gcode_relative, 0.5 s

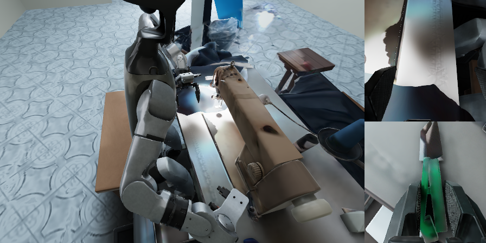R 133 -346 12, 37 29 -88, 59 -81 -2, 22. L 130 70 86, 2 -78 -62, -100 -4 1, 82. Camera -14 -414 587, 15 61 -78, 97 -24 0

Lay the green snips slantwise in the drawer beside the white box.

T1 G91 G1 X-7.1 Y-0.3 Z26.7 A-0.2 B0.2 C0.5 S5.3
T2 G91 G1 X0.0 Y0.0 Z0.0 A0.0 B0.0 C0.0 S82.2
